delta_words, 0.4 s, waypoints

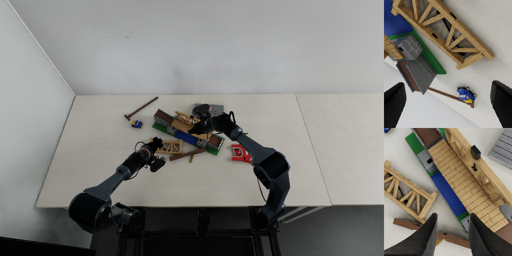R 23 885 552, -38 83 41, 87 17 47, 32. L -201 937 474, 8 76 65, -78 45 -43, 87. Camera 1070, -1 85 53, 100 1 0

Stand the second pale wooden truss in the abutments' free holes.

R left 3 up 1 tipleft 1 close 1 L right 31 down 45 away 21 tipnear 5 cw 24 tipleft 20 close 1
